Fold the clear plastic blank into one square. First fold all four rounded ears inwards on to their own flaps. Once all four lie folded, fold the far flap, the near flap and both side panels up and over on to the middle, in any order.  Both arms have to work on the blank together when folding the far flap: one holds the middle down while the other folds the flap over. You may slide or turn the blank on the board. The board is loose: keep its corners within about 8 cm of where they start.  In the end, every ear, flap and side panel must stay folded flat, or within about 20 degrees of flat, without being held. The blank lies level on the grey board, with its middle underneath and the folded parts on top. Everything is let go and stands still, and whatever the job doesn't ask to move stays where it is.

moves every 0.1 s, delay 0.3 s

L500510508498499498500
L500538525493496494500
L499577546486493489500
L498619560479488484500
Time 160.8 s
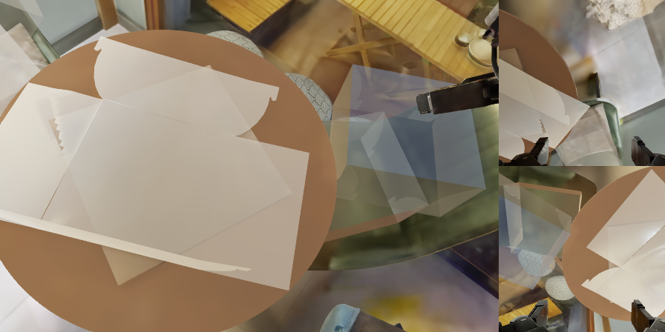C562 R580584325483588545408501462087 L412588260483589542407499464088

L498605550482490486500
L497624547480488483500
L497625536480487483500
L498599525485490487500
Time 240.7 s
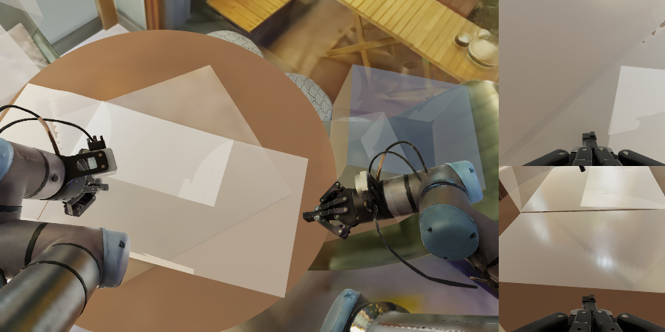C562 R564680312432573500512511599000 L454680324527591531512465593000

R486504503 L499502498
R485502503 L499502498
R485499503 L499502498
R484497503 L500502499
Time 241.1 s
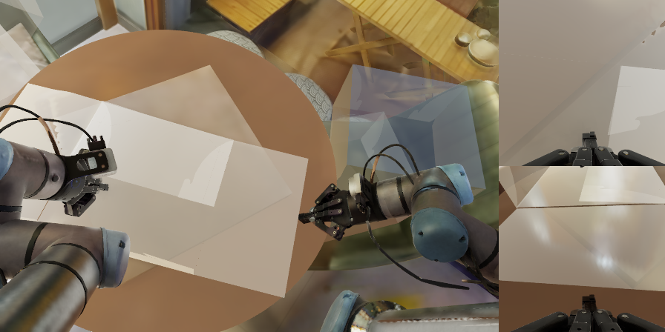C562 R562683313432573500512511599000 L454680324527591531512465593000

R488491503 L500502499
R491486502 L499502499
R495481502 L499502499
R497478502 L499502498
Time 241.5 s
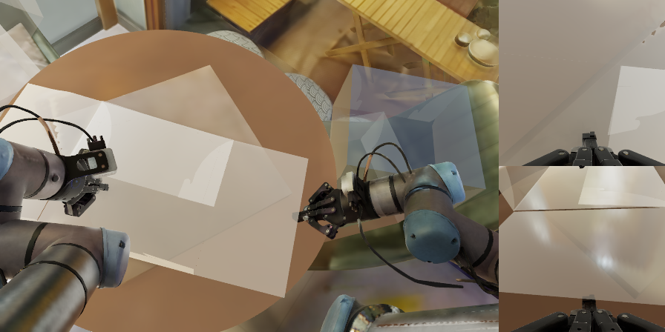C562 R558683313432573500512512599000 L454680324527591531512465593000

R497477502 L499502498
R496476502 L500502498
R495475502 L499502498
R495476502 L500502499
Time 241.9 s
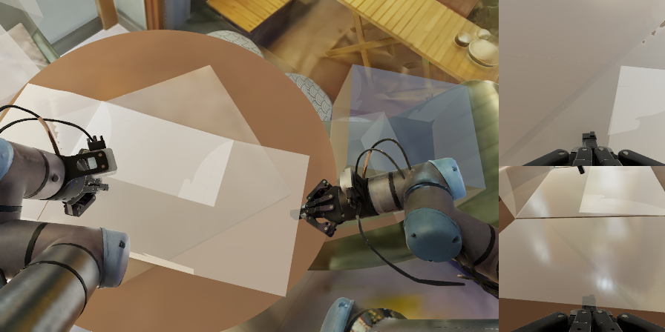C562 R557678314432573500512512599000 L454680324527591531512465593000

R494476502 L499502499
R493476503 L499502499
R492476503 L499502499
R492477503 L500502498
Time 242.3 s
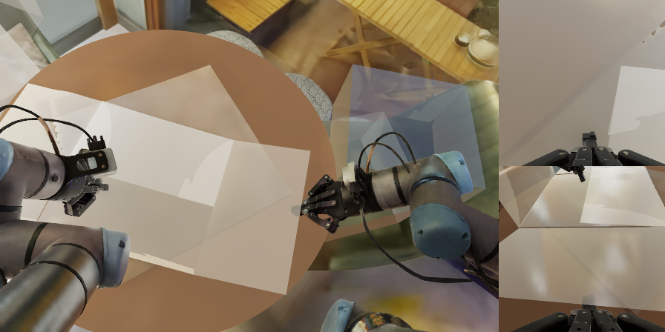C562 R555673314432573500512512599000 L454680324527591531512465593000

R491477503500500499500 L500502498
R490477503500500498500 L499502498
R489477503 L499502498
R489478504499500498500 L499502499
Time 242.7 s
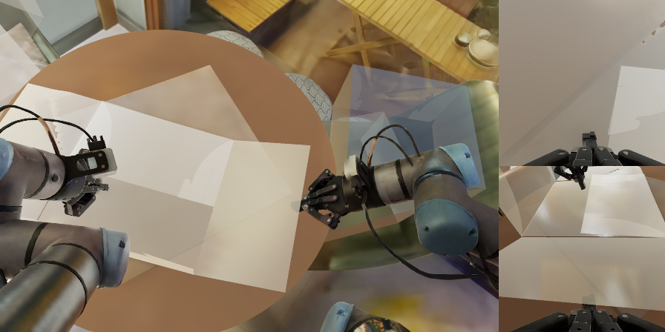C562 R554668314432573500512512599000 L454680324527591531512465593000

R489479504499501498500 L499502499
R488479504499501497500 L499502499
R487479504 L500502498
R487480504 L499502498
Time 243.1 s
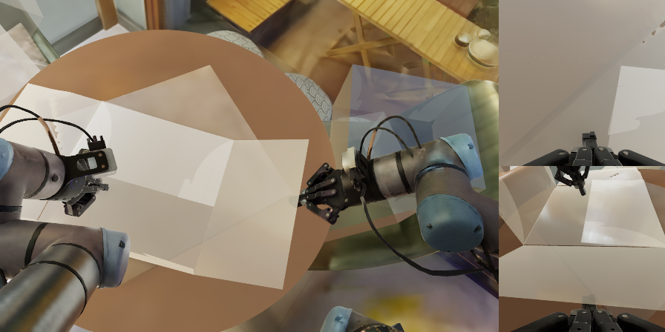C562 R551662315433574499512512599000 L454680324527591531512465593000

R486480504500500498500 L500502499
R485481504 L500502499
R484481504500500497500 L499502499
R485482504 L499502498
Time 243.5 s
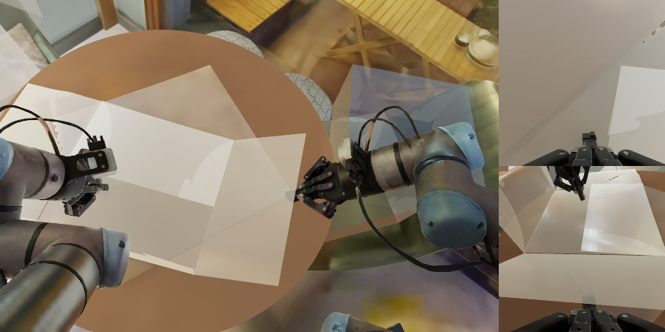C562 R547657316435576499513512598000 L454680324527591531512465593000

R484483505 L499502498
R483484506500500497500 L499502498
R482484507 L499502498
R482485507 L499502499
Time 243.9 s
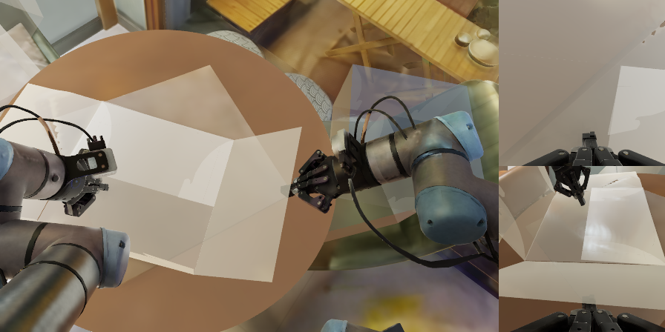C562 R544654317436577499513512598000 L454680324527591531512465593000

R482488509499500498500 L500502499
R481490510499500498500 L500502499
R481492512499500497500 L499502498
R481493512 L499502498
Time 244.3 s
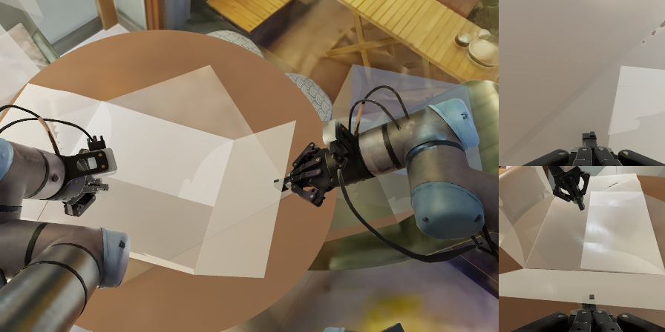C562 R539650319438578498513512598000 L454680324527591531512465593000

R481494513 L499502498
R481495514500500497500 L499502499
R480495514 L499502499
R481495514 L500502499
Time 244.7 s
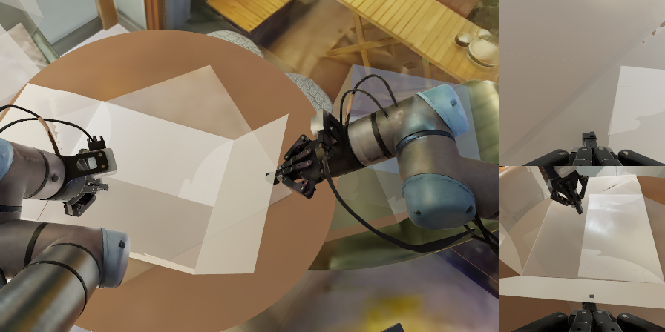C562 R535648321439580498513513598000 L454680324527591531512465593000

R481496514500501497500 L499502498
R481497514 L500502498
R480497514499501497500 L499502498
R481498514 L499502499
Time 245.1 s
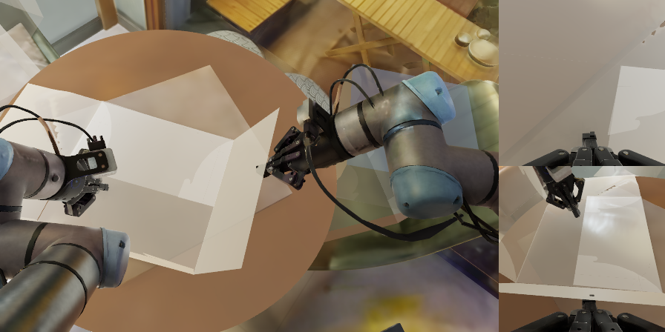C562 R531648324441581498513513598000 L454680324527591531512465593000

R480499514499500497500 L499502499
R480501514 L499502499
R480502514 L500502498
R481502514500500497500 L500502498
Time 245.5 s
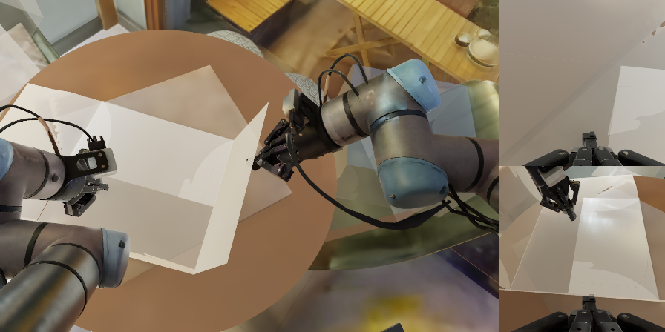C562 R526647327443582497514513598000 L454680324527591531512465593000

R481503514 L499502498
R481503514500500497500 L499502498
R481504514499500497500 L499502499
R481504514 L500502499
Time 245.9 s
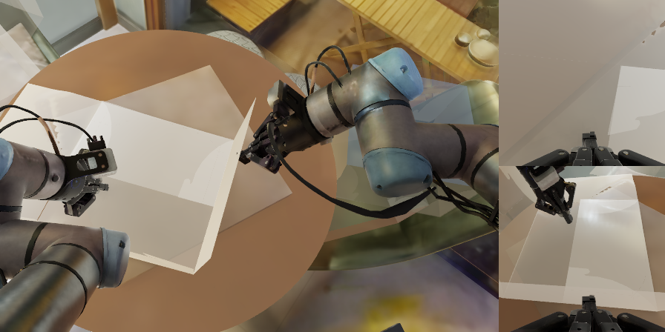C562 R522648330445583497514513598000 L454680324527591531512465593000

R481505514499500497500 L499502499
R481507514499500497500 L500502498
R482508514500500497500 L499502498
R483509513500500497500 L499502498
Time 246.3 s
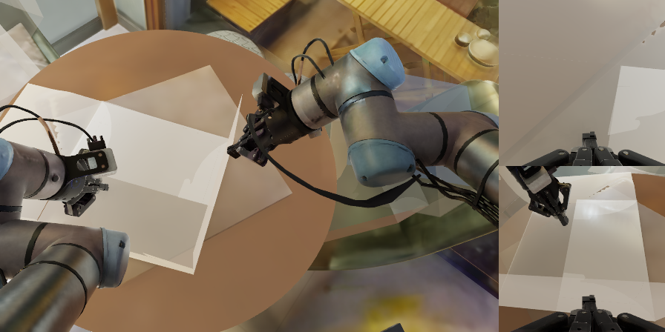C562 R517649334446584496515514598000 L454680324527591531512465593000

R483509513500500497500 L499502499
R483510513500501497500 L499502499
R482510513499501497500 L499502499
R483510513499501497500 L500502498
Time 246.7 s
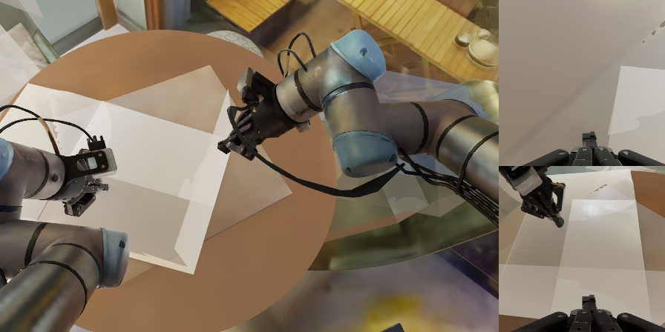C562 R513651337449586496515513598000 L454680324527591531512465593000

R484512513499500497500 L500502499
R485513513499500497500 L499502498
R485514512500500497500 L499502498
R486514512500500497500 L499502498
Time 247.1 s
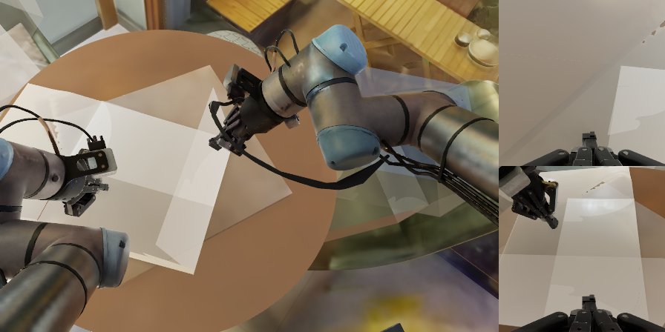C562 R509654339451587496516514598000 L454680324527591531512465593000

R486515512 L499502498
R487516512500500497500 L499502499
R487517512 L500502499
R487516511 L500502499
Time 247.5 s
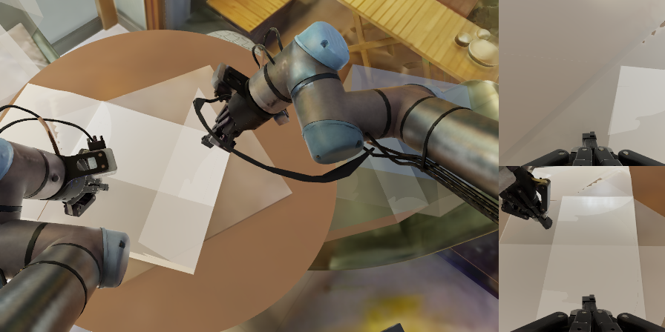C562 R505657342453588495516514598000 L454680324527591531512465593000

R488517511499500498500 L500501499
R489518511
R490519511 L500500499
R491519510 L500499500
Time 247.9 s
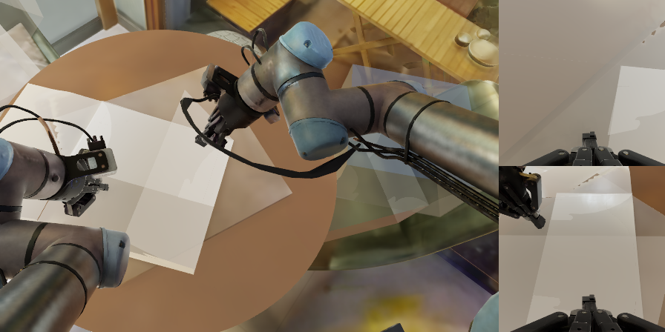C562 R502661345455589495516514598000 L454680324527591531512465593000

R492519509 L500493500
R493519509 L500487500
R494519509 L500481500
R495519509 L500477501
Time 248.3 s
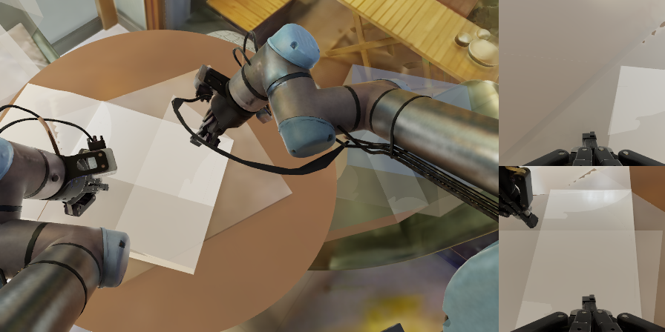C562 R500666347456589494516514598000 L454680324527591530512466593000

R496518508 L500475501
R497517507 L500474501
R498517507 L500474501
R498516507 L500474501
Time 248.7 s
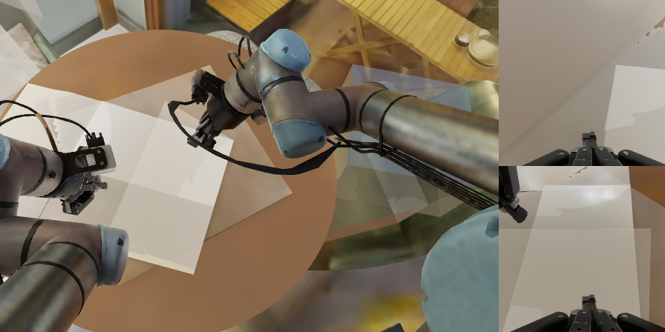C562 R498671349456589494516514598000 L454676324527592530512466593000

R498515507 L500474501
R497513508 L500474501
R498510506 L500474501
R499507504 L500474501
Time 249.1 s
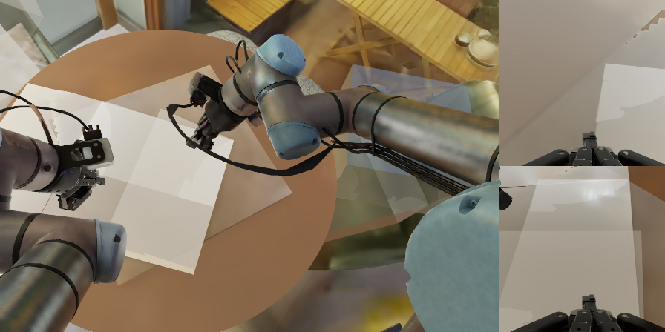C562 R498675350456589494516514598000 L454670324527592530512466593000

R500505503 L500473501
R500503501 L500474500
R500502501 L500479500
L500480500
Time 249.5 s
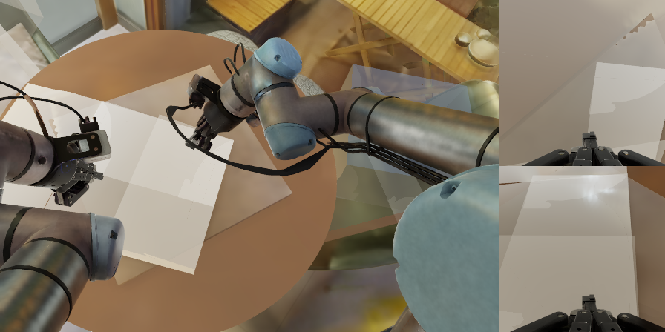C562 R498677352456589494516514598000 L454665324527592530512466593000

R501502500 L500482501
L500483501
L500483501
R501502499 L500484501
